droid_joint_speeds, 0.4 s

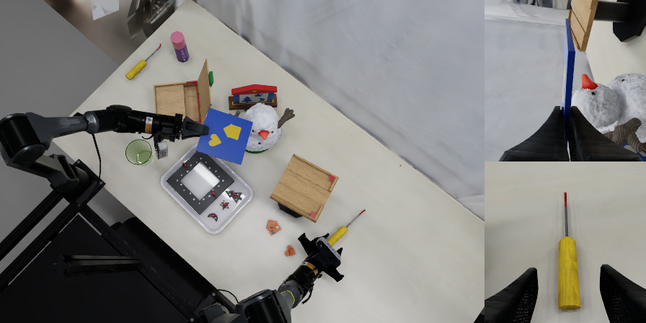R joints -24 109 -31 -23 -40 8, 383 -414 63, 81 -9 -58, -11 -99 -1, 50. L joints -17 91 -39 56 -47 52, 352 65 242, 59 -79 -19, -11 15 -98, 4. Camera 170 -243 1273, 18 16 -97, 67 -74 0

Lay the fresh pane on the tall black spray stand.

[0.00, 0.00, 0.00, 0.00, 0.00, 0.00, 0.50, -0.27, 0.33, -0.24, -0.22, -0.06, 0.11, 1.00]
